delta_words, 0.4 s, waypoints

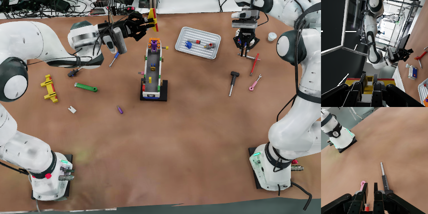R 443 1047 806, -4 70 -71, -84 36 40, 16. L -38 803 786, 97 -8 23, 14 95 -26, 20. Camera 1221, 0 90 43, 100 0 0

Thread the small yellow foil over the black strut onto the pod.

R right 11 down 75 away 29 tipaway 19 ccw 9 tipleft 15 open 1 L right 0 close 19
